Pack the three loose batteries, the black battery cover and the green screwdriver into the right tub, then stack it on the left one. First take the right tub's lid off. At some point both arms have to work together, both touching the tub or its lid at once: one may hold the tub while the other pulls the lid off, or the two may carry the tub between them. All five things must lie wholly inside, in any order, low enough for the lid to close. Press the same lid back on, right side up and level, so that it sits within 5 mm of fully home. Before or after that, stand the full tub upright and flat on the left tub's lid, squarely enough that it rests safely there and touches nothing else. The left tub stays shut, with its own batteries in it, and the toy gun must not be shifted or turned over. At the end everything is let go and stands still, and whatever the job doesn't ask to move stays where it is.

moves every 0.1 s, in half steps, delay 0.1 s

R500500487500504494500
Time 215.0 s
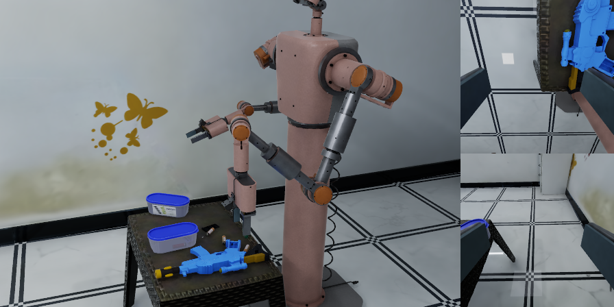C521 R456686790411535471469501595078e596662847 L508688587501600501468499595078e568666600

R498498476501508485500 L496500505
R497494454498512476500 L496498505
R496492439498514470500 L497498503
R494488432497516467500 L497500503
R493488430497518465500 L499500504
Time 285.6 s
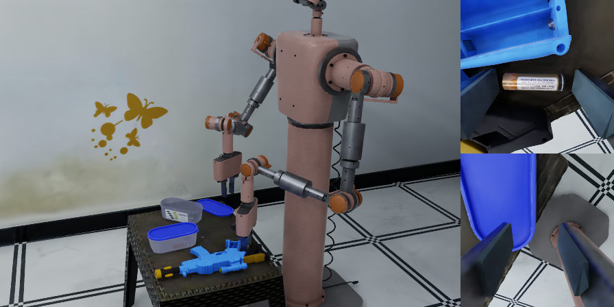C521 R499726727500600500566500575037e518678802 L515740642500600499530501595063e586675602

L501506503500500500479
L501502498500500500492
L501500498500500500494
L500500500500500500494
L500500500500500500494
L500488500500500500504
L500476500
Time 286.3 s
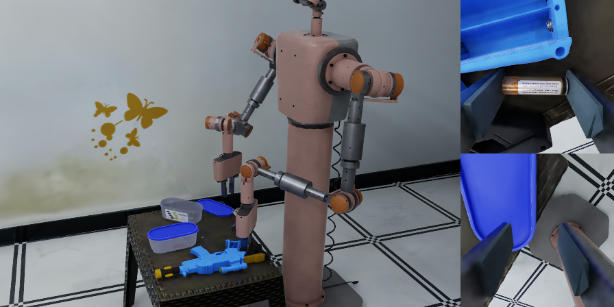C521 R499726727500600500566500575037e518678802 L515741643500600499530501595049e587676605

L500472500
L500472500
L500470500
L498470499
L497470501e496502511
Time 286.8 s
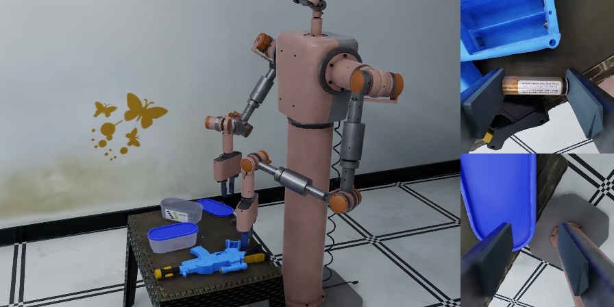C521 R499726727500600500566500575037e518678802 L516734643500600499530501595049e586676604

L497470501e497504514
L497480501
L500480500
L500474500
L499472502
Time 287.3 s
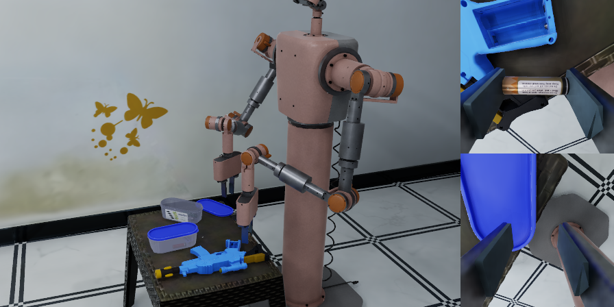C521 R499726727500600500566500575037e518678802 L516728642500600499530501595049e585676606

L497482501
L497494501
hold
hold
L493498508504494501500e495500502
L470494530512480502500e483498513
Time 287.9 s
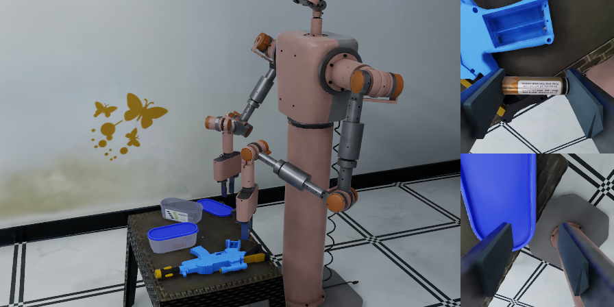C521 R499726727500600500566500575037e518678802 L515726643500600499529501596049e583676607

L443486559522464503500e467496529
L422476585531450502500e454492541
L412468601537444498500e447488549
L409458602539444497500e445486549
L416454596538448494500e451484544
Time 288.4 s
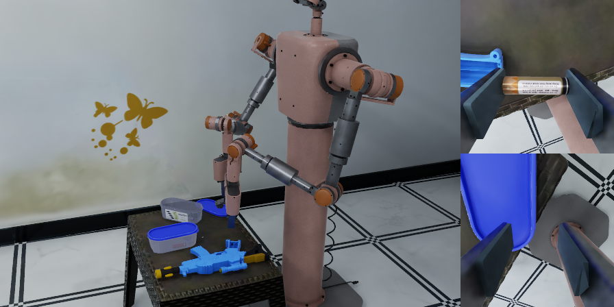C521 R499726727500600500566500575037e518678802 L499720661495597523489477597049e575674614

L432458578530460493500e460486537
L458470549518476496500e474490525
L483486519509492499500e490496511
L496498505
hold
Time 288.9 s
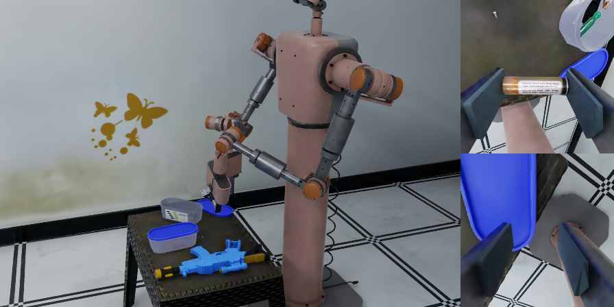C521 R499726727500600500566500575037e518678802 L487713675490592539464460585049e568672621

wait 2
L493500508502496501500e498500506
L472504531508482501500e497500516
L450510557517468500500e496502528
L434514579526456498500e496502541
L424512590530450498500e498502548
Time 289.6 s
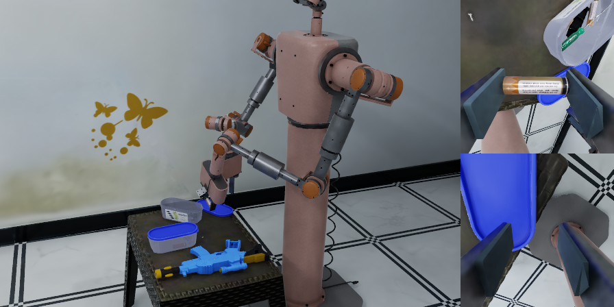C521 R499726727500600500566500575037e518678802 L479714683483588545451453573049e567672625

L421510591533448497500e497500550
L425506586535450497500e499498551
L438502576533458497500e501498545
L452500559525468496500e500498536
L470500536515480499500e498498523
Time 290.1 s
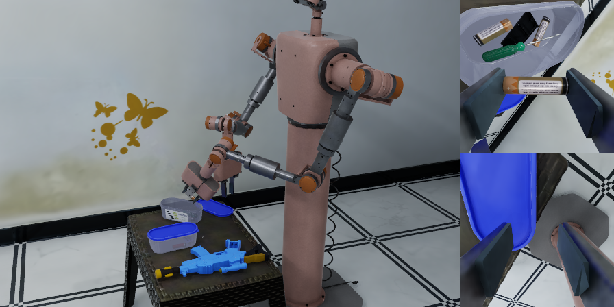C521 R499726727500600500566500575037e518678802 L461716703463574556426440530049e567672636

L488500515506492500500e501500509
hold
hold
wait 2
L501512503
L498524506
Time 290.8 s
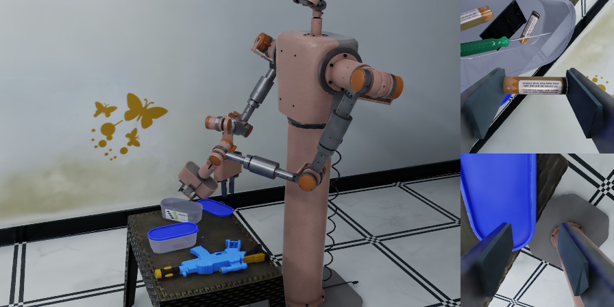C521 R499726727500600500566500575037e518678802 L458716706459571557424439522049e566672638

L498526506e486494468
L499526504e482494455
L501532498
L501530498
L501528498e484492467
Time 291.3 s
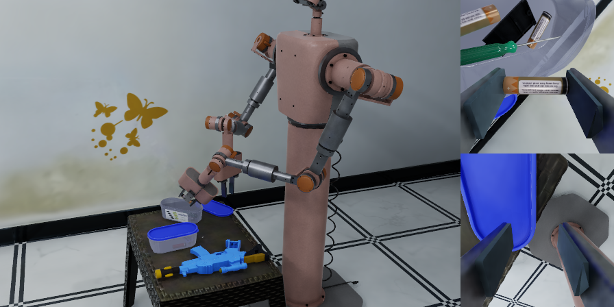C521 R499726727500600500566500575037e518678802 L458723708459571557424439521049e565671633

L500528500e480488459
L499520496
L501508498498502499514
L500500500500500500508
hold
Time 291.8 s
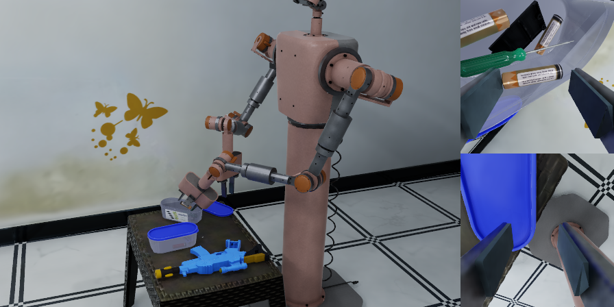C521 R499726727500600500566500575037e518678802 L458727708460571558424439522058e562670629

hold
hold
hold
hold
L500490500
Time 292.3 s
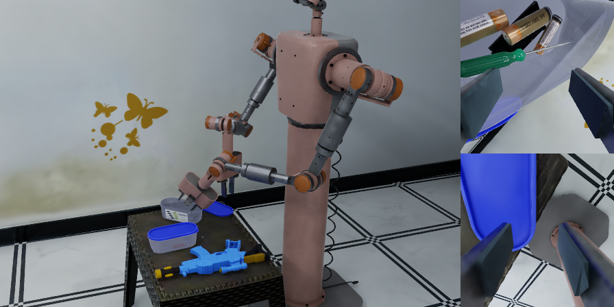C521 R499726727500600500566500575037e518678802 L458727708460571558424439522057e562670628

L500480500
L500476500e486490472
L500476500e483488469
L499476496
L500476500
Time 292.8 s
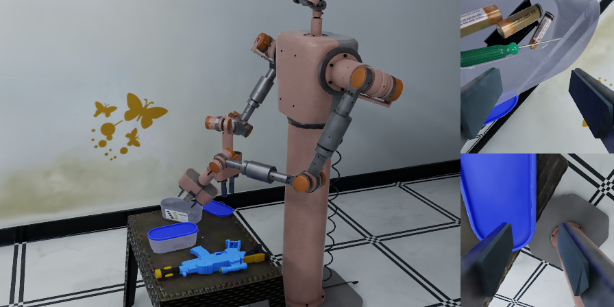C521 R499726727500600500566500575037e518678802 L458723708459571558424439521057e560668625

L500476500
L500474500
L500472500500500500521
L500472500500502500521
L500484500499502502506e491494488
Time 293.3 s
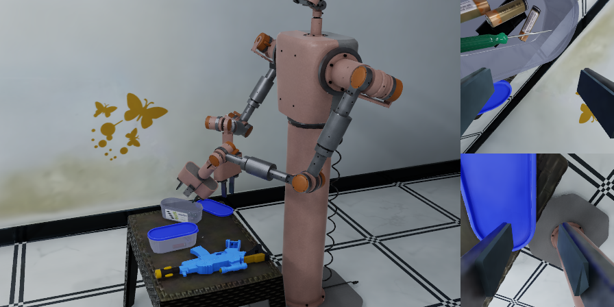C521 R499726727500600500566500575037e518678802 L458716708459571558424439521075e560668624

L498494499
hold
hold
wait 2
L503498497494504504500e503502497
L514488490480516521500e512508489
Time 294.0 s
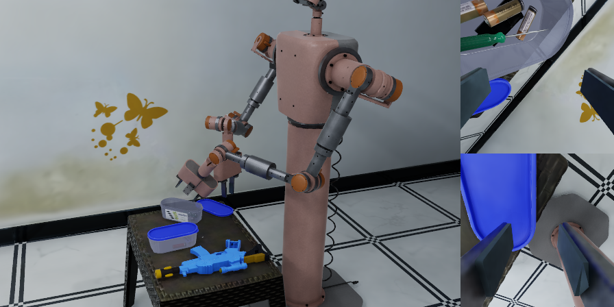C521 R499726727500600500566500575037e518678802 L458715708459571557425438523078e559667622

L525474483463528538500e524514479
L533464480459532545500e532516475
L531458483462530542500e532516475
L525470490475520529500e521510482
L512486496490508511500e510504491
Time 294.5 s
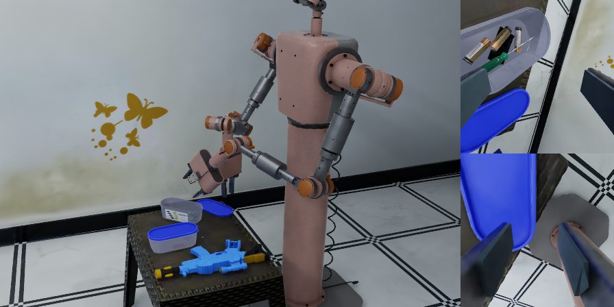C521 R499726727500600500566500575037e518678802 L463706704448571547456430557078e564670618

L504498499
hold
hold
hold
L498504495499500504500e505502498
L495510483492502510500e513506494
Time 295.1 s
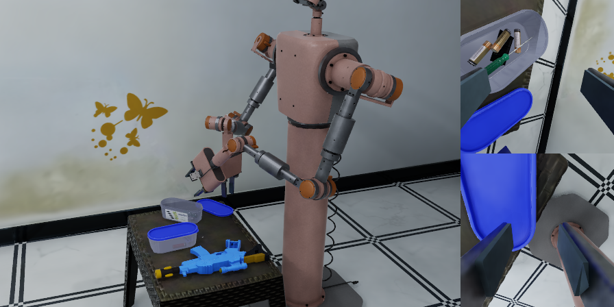C521 R499726727500600500566500575037e518678802 L464705703447571546459431560078e566670616

L495520473483506519500e523512489
L494528462476510527500e535516485
L500532458469516534500e545518480
L507532456463520538500e551518475
L516530461458524540500e556518473
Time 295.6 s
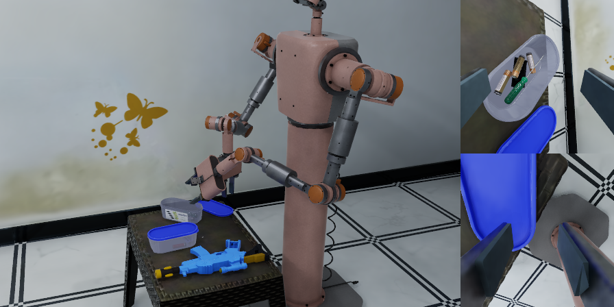C521 R499726727500600500566500575037e518678802 L462711695434566537481438577078e573674613

L527528471456528542500e560518474
L538524483456532542500e562516473
L548522496456534540500e560512474
L555520507458534536500e555510477
L557518513462532531500e550506479
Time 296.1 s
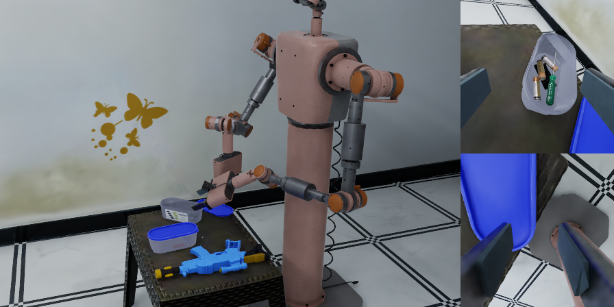C521 R499726727500600500566500575037e518678802 L470715690421551534523475594078e587677607

L554514517470528525500e542504483
L543512515479522518500e532502486
L528510510486514510500e520502492
L511504504494504504500e508500496
hold
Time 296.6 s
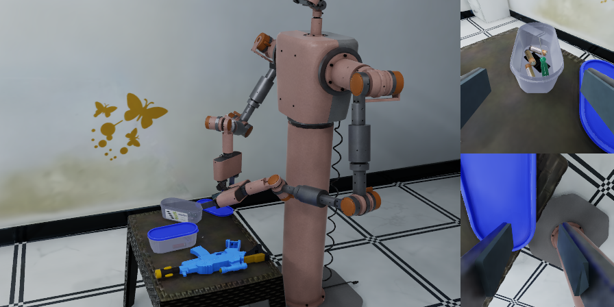C521 R499726727500600500566500575037e518678802 L480718693420545539544500590078e595678603

hold
hold
hold
R499518497500502500485
R499538496500502500485
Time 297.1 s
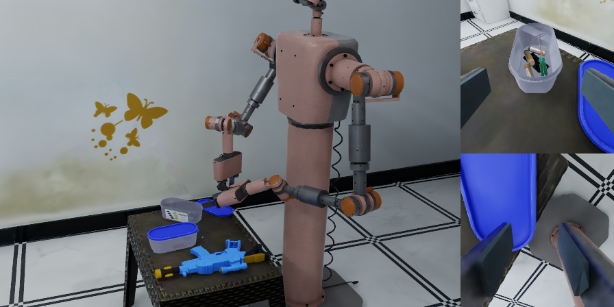C521 R499726727500600500566500575033e518678802 L480718694419545539544501590078e596678603

R499544497500502500494
R500544500
R502536501
R502528501
R502524501
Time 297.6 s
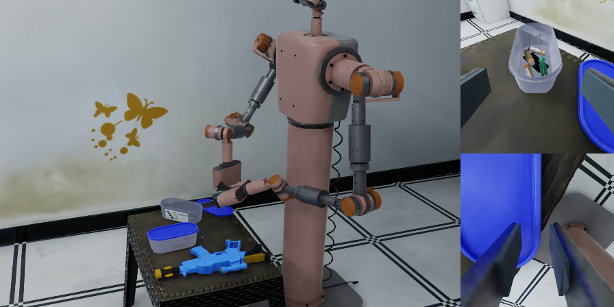C521 R498736726500600500567500574023e520679803 L480718694419545539544501590078e596678603

R501524503
R501514503502500501478
R500506500502500501478
R500502500500500500495
R500502500500500500495
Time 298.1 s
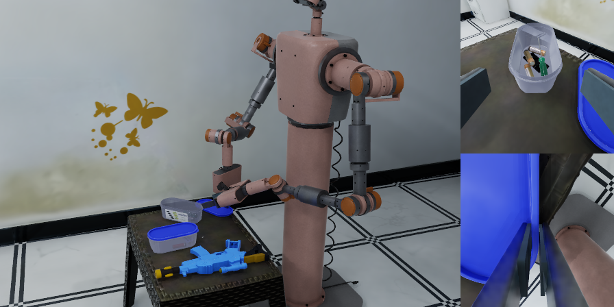C521 R498739726500600501567500574006e521679803 L480718694419545539544501590078e596678603

R500500500500500500495
R500486500
R500474500
R501458498
R499446497
R499450497
R498462499
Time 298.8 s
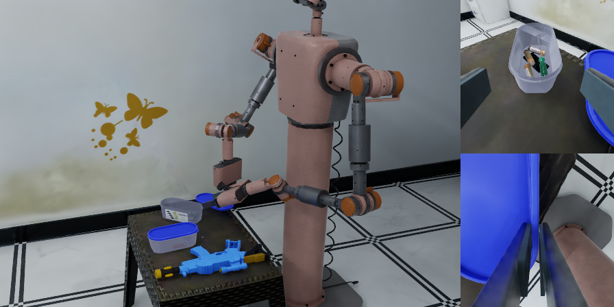C521 R499731727500600501567499574006e520679802 L480718694419545539544501590078e596678603

R498480499
R498492499
hold
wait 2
R485492507497498501495
R469486517497496501495
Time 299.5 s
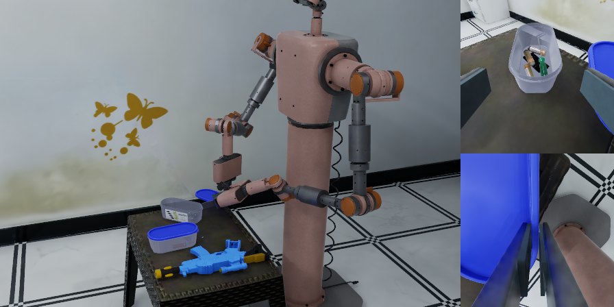C521 R498728727500600501567500574006e518678802 L480718694419545539544501590078e596678603

R451478525497492503495
R440474528496490505495
R440476526496492505495
R441480500496490505495
R436482476494486506495
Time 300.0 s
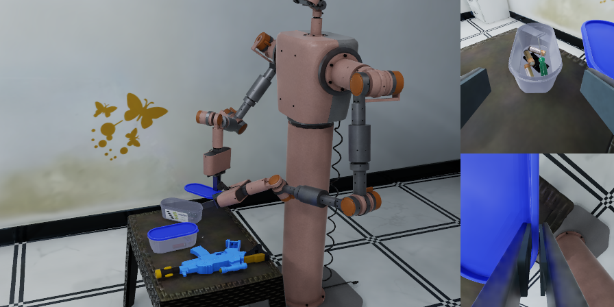C521 R486722732497600498561504579006e511676807 L480718694419545539544501590078e596678603

R442486467493486508495
R449490459494486506495
R455494448494486506495
R458494445494488506495
R475496468497492503495
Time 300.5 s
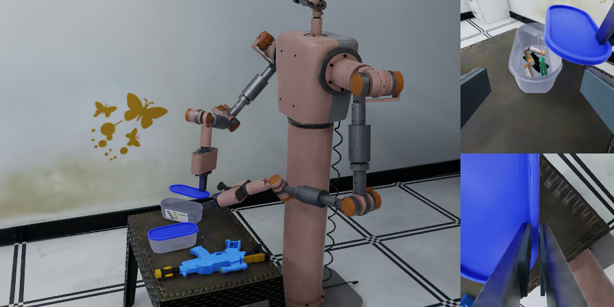C521 R472720722492599491550512586006e503671803 L480718694419545539544501590078e596678603

R481500474497494501495
R481506470497492503495
R481506468497494503495
R485504476497496501495
R488502481499496502495
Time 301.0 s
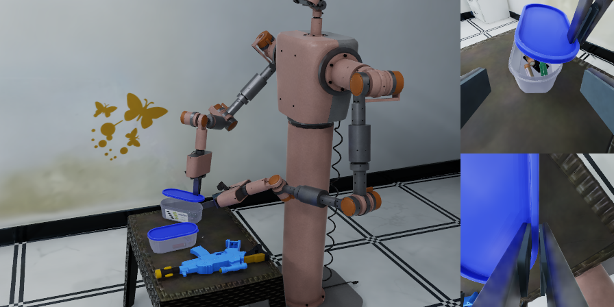C521 R467720714491599487544515588006e500669798 L480718694419545539544501590078e596678603

R493502489
R498506493
R502510494
R503512492
R503514492
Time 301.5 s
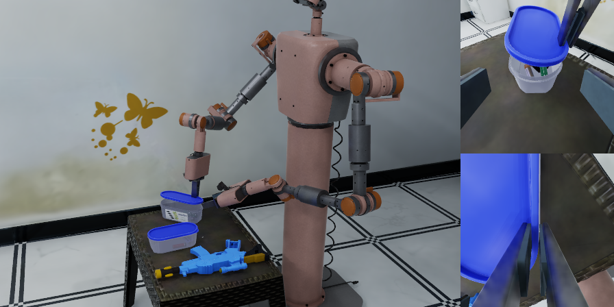C521 R466721711490599487543516589006e500668796 L480718694419545539544501590078e596678603

R503514492
R503508497
hold
hold
hold
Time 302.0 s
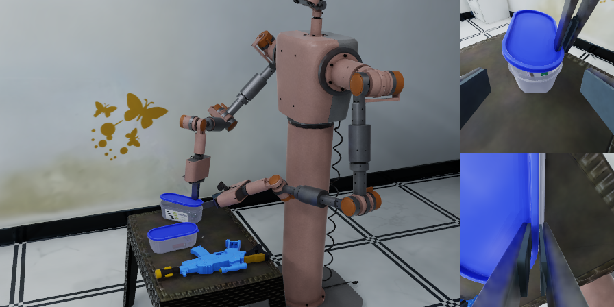C521 R466723710490599487543516589006e500669795 L480718694419545539544501590078e596678603

R499506504499498497495
R496510505498496495495
R497512503
R497514503
R502510505
R504506506
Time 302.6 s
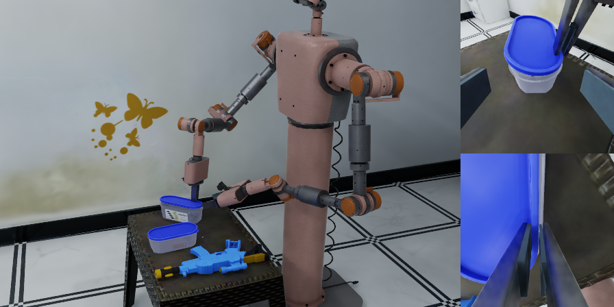C521 R465726711492599486541516590006e500669796 L480718694419545539544501590078e596678603

R502504505505500498495
R502504505510500497495
R503504503513500494496
R502502501515500493495
R500506500515500493495
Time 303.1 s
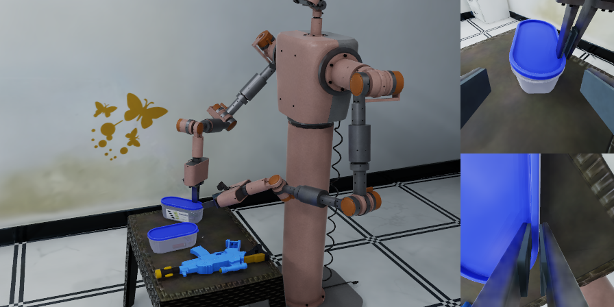C521 R466727712495600492542509590006e499667793 L480718694419545539544501590078e596678603

R500508500515500493495
R500504500510500497495
hold
Re490496503
Re490496503
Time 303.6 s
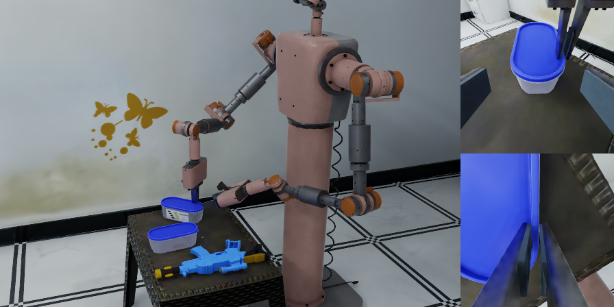C521 R466727712499600500542500591006e497664787 L480718694419545539544501590078e596678603

hold
hold
hold
R500502500500500500514
R500502500500500500506
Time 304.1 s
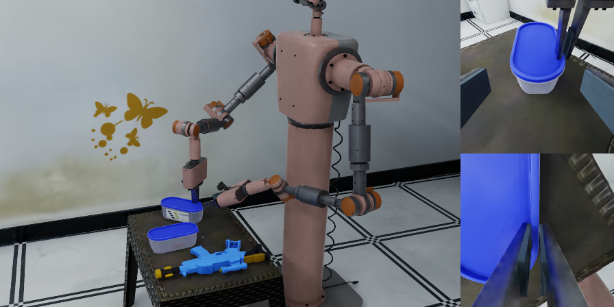C521 R466727712498600501542500591009e496664787 L480718694419545539544501590078e596678603

hold
hold
hold
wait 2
R499488502
R500478500
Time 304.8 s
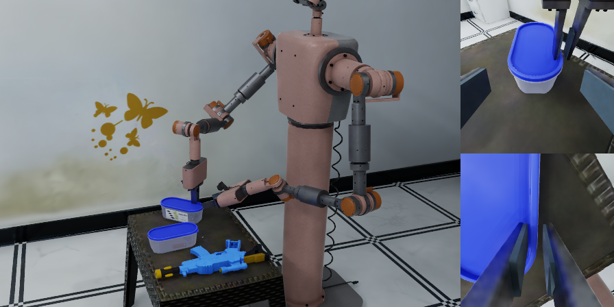C521 R466727711498600500541500591012e496664788 L480718694419545539544501590078e596678603

R504470508500500500523
R507466515500500500523
R515476537500500500507
R525490555
R526496560
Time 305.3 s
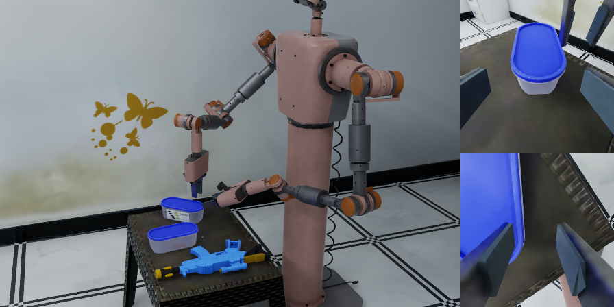C521 R468721717499600501542500591035e496665792 L480718694419545539544501590078e596678603

R528496560
R529494563
R529494561
R527466556
R525436551
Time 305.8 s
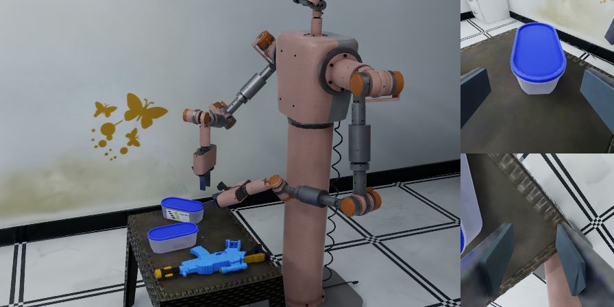C521 R476719733499600502541499591035e499669806 L480718694419545539544501590078e596678603

R512436532
R505448515
R501472503
R498490499
hold
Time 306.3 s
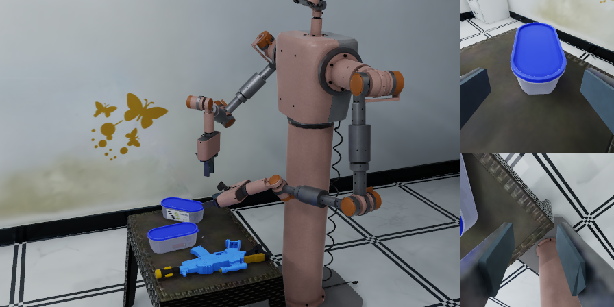C521 R479708739499600501541499591035e498669809 L480718694419545539544501590078e595678603

hold
L493500495e492498499
L469502487497494497500e476498507
L439504474492488493500e456498523
L416502468489484490500e439494536
L404500466486482487500e423490543
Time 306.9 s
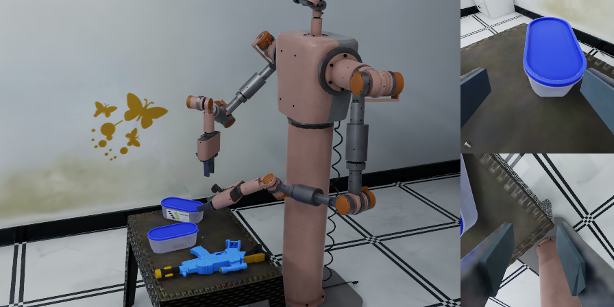C521 R479708739499600501541499591035e498669809 L473720690419550532539503592078e589677606

L400496471486484480500e410482551
L407492482487486476500e404474556
L418486497490490473500e403466559
L437482516492498470500e404458562
L455474533495504466500e409452561
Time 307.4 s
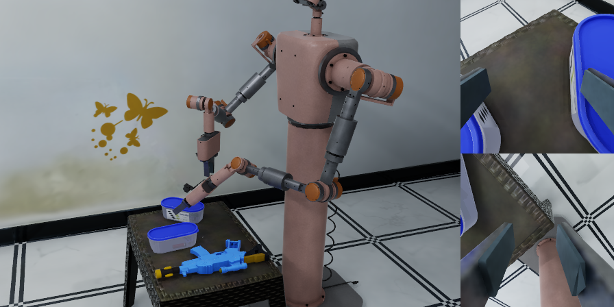C521 R479708739499600501541499591035e498669809 L451720684429569516531509595078e568672619

L473468546499508468500e418450560
L487464555499510472500e430450554
L500464555500512475500e444454546
L505470546500512481500e458464534
L503480529501508490500e476478519
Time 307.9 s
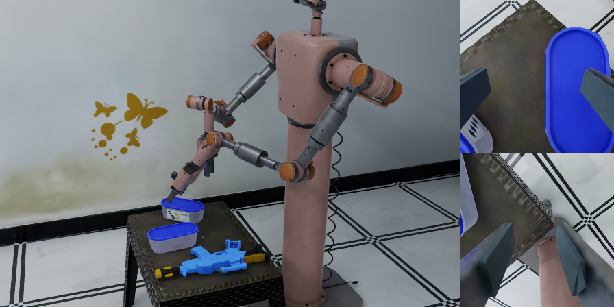C521 R479708739499600501541499591035e498669809 L447713696451585519540502592078e550661632

L500490511e491492507
hold
hold
hold
hold
L500510500500500500460
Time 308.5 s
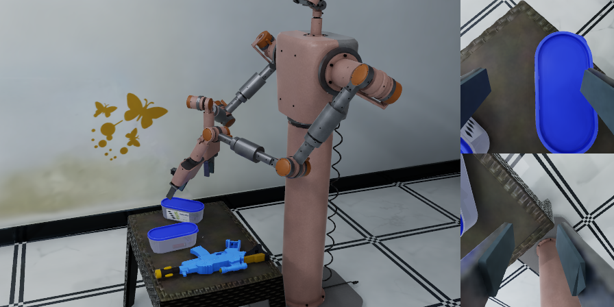C521 R479708739499600501541499591035e498669809 L448711698454586521542501591078e547659634

L502520501500498500460
L503526499500498500461
L503528499500498500477
L503528499500498500491
L502528501
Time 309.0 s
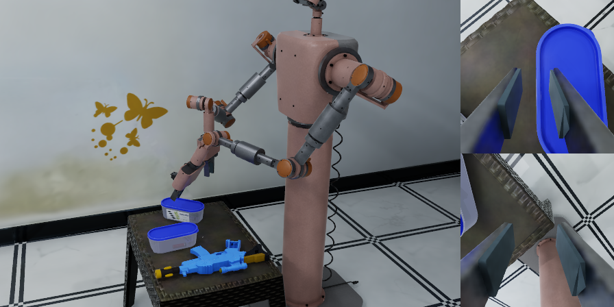C521 R479708739499600501541499591035e498669809 L448716697454586520541501591022e549660634

L502526501
L503526499
L502524501500498500500
L502524501
L502522501
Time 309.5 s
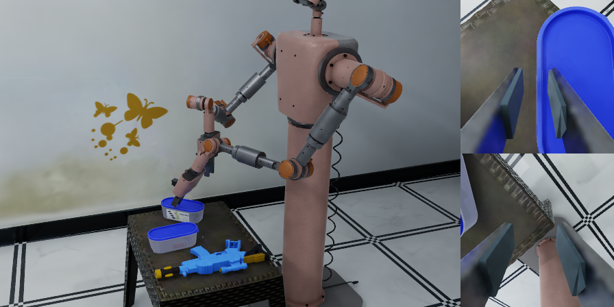C521 R479708739499600501541499591035e498669809 L448723697454586520540501591020e550661635

L500522500
L500514500
L500504500501500498480
L500500500500500500480
hold
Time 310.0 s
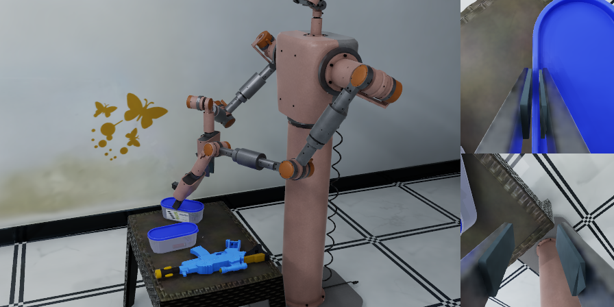C521 R479708739499600501541499591035e498669809 L448726698454586520541501591005e550661636

hold
hold
L500488500
L500476500
L499472502
L499470502
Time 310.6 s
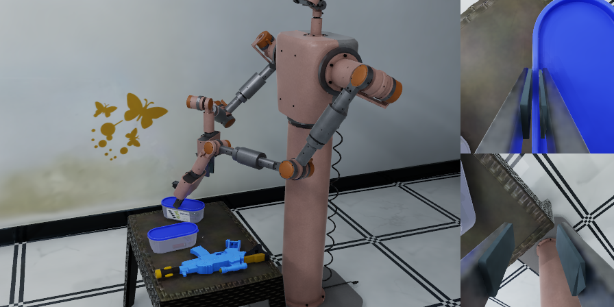C521 R479708739499600501541499591035e498669809 L449724697454587519540501591005e550661635

L499468502
L497470501
L497482501
L500494500
hold
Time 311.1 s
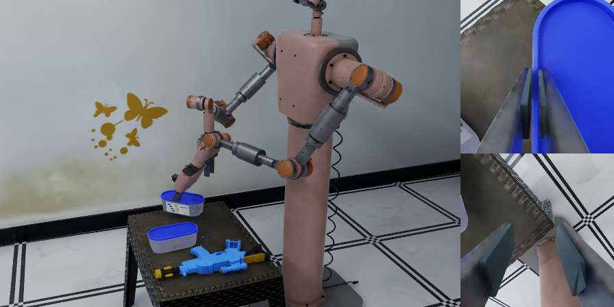C521 R479708739499600501541499591035e498669809 L449718698454587519541501591005e549660635

hold
hold
L496482475503486499496e503504497
L493448417507454498496e517514487
L492422366511430500496e528524480
